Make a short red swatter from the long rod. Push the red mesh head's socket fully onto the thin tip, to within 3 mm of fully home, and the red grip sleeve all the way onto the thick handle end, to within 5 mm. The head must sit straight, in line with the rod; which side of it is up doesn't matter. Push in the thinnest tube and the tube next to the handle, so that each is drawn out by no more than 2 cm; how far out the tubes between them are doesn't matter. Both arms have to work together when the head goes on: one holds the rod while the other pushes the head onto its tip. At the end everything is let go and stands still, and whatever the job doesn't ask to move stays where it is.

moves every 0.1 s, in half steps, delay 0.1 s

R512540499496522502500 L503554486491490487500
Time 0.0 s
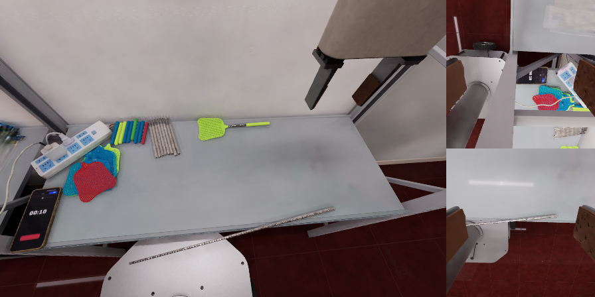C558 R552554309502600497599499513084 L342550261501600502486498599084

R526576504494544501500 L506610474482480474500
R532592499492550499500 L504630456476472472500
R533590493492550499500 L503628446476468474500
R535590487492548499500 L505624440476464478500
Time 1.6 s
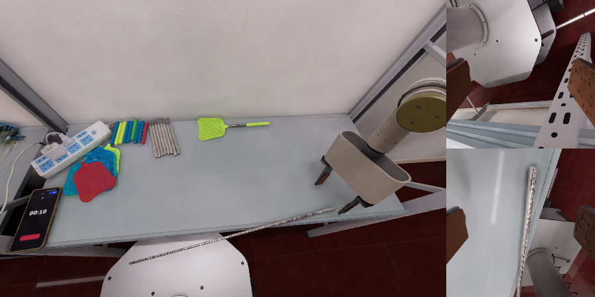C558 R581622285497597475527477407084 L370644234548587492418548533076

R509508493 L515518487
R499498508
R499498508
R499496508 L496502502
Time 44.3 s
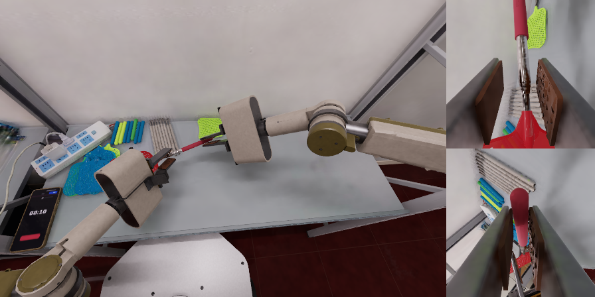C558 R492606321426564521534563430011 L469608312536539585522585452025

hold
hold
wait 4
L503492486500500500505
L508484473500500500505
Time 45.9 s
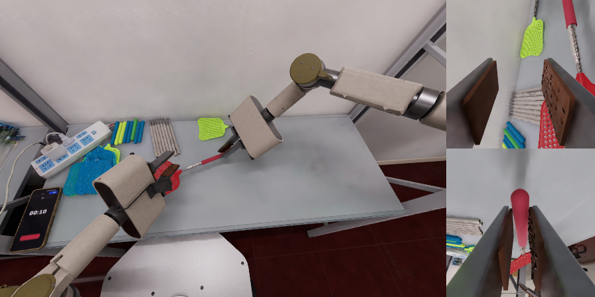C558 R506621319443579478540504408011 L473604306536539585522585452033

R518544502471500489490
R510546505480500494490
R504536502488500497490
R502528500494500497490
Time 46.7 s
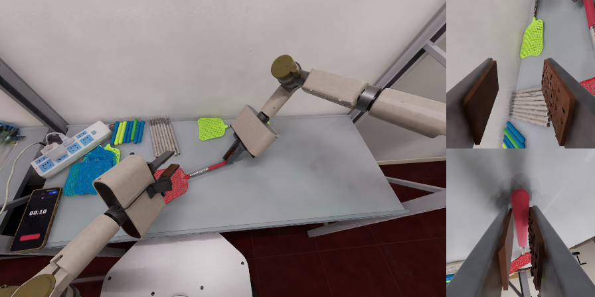C558 R510633320448577462539481410011 L473604306536539585522585452033

hold
hold
R500500500500500500514
R500500500500500500514
R500500500500500500507
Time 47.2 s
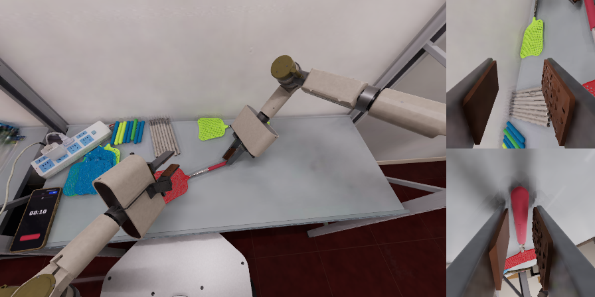C558 R510633320448577462539481410021 L473604306536539585522585452033

hold
hold
hold
R504482500
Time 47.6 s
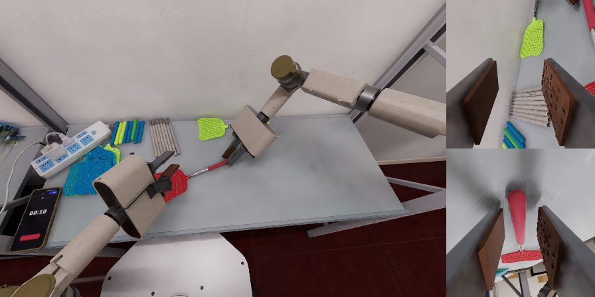C558 R510633320448577462539481410025 L473604306536539585522585452033

R506464503
R515450509500500500508
R525444512500500500508
R529438517502502500512
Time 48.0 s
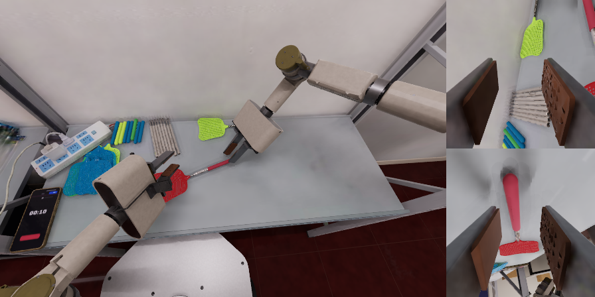C558 R512626320449576461539481410031 L473604306536539585522585452033

R531436517502502500509
R519462512
R506488505
hold
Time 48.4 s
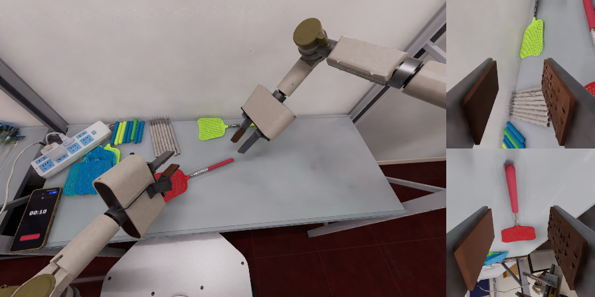C558 R517615323448577462539482410042 L473604306536539585522585452033

hold
hold
hold
hold
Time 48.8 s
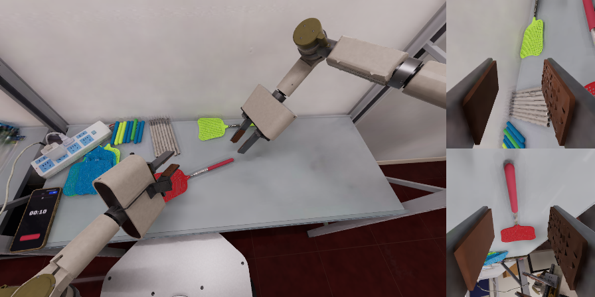C558 R517615323448577462539482410042 L473604306536539585522585452033

hold
hold
hold
hold
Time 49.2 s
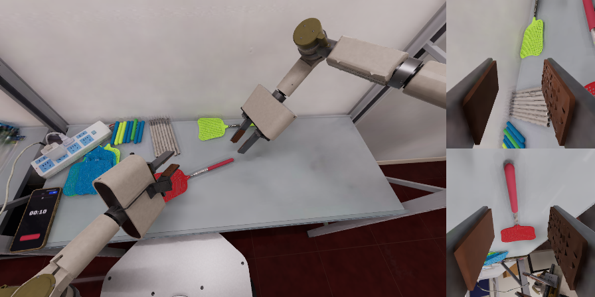C558 R517615323448577462539482410042 L473604306536539585522585452033

hold
hold
hold
hold
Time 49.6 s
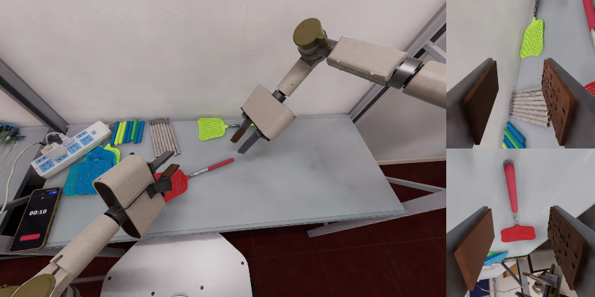C558 R517615323448577462539482410042 L473604306536539585522585452033

done
